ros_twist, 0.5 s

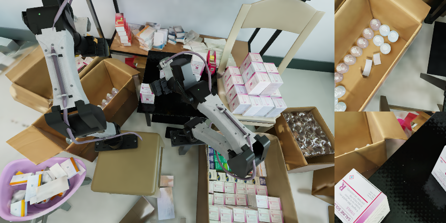R 219 -52 200, 67 43 -61, 51 -86 -5, 94. L 278 222 315, 47 -2 -88, 0 -100 2, 94. Camera -202 -8 790, 41 -8 -91, -9 -99 4

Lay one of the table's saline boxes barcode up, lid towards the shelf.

right_twist: {linear: {x: 0.011, y: -0.045, z: -0.028}, angular: {x: 0.16, y: -0.11, z: 0.64}}
right_gripper: {position: 0.094}
left_twist: {linear: {x: 0.000, y: 0.000, z: 0.000}, angular: {x: 0.00, y: 0.00, z: 0.00}}
left_gripper: {position: 0.094}
